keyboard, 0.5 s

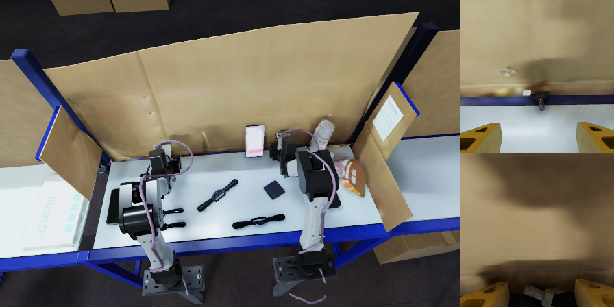R 205 959 694, -7 53 84, 100 0 8, 43. L -278 909 601, -7 55 83, 100 0 8, 49. Camera 970, -2 82 57, 100 2 0

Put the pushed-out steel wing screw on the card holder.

R> x10
